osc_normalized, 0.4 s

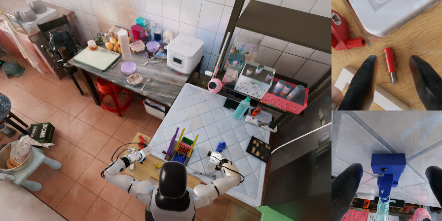R 308 -299 54, 37 -27 -89, 43 90 -9, 76. L 269 195 57, 35 -23 -91, -79 -59 -16, 39. Camera -139 36 1199, 57 3 -82, 8 -100 2

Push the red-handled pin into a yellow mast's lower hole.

[0.002, 0.000, 0.002, 0.006, -0.003, 0.004, -0.86, -0.004, 0.065, -0.019, -0.010, 0.144, 0.177, 0.05]
